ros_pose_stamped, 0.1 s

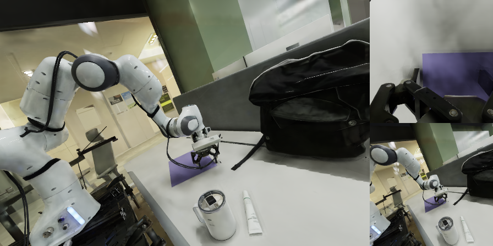R 573 -65 3, -6 4 -100, -91 41 7, 88. Camera 191 -698 419, 47 86 -19, 77 -51 -38
pose: {position: {x: 0.5732, y: -0.0655, z: 0.0026}, orientation: {x: 0.540, y: -0.841, z: -0.031, w: 0.013}}
gripper: {position: 0.0882}

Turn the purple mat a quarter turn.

pose: {position: {x: 0.5414, y: -0.0571, z: -0.0045}, orientation: {x: 0.519, y: -0.854, z: -0.028, w: 0.020}}
gripper: {position: 0.0884}
